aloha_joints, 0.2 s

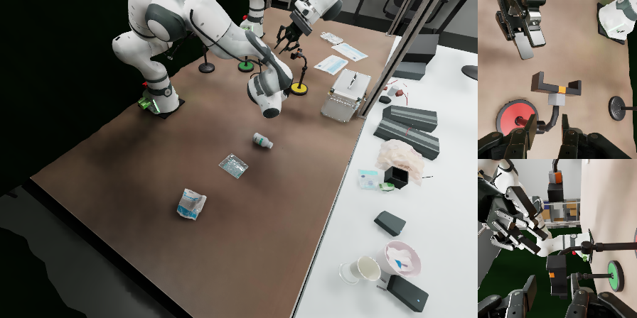R joints -16 42 29 -109 64 94 -53, 456 -164 205, -44 90 0, -1 0 -100, 45. L joints 0 78 -88 -68 41 97 16, 440 -53 245, -49 -38 -78, -84 -2 54, 33. Camera 816 -1084 765, -29 49 -82, 85 52 1
[-0.006, 1.356, -1.536, -1.185, 0.724, 1.692, 0.276, 0.38, -0.276, 0.732, 0.513, -1.902, 1.122, 1.641, -0.924, 0.51]

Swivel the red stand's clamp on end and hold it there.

[-0.007, 1.356, -1.535, -1.185, 0.725, 1.695, 0.273, 0.37, -0.260, 0.690, 0.550, -1.990, 1.214, 1.742, -0.995, 0.55]
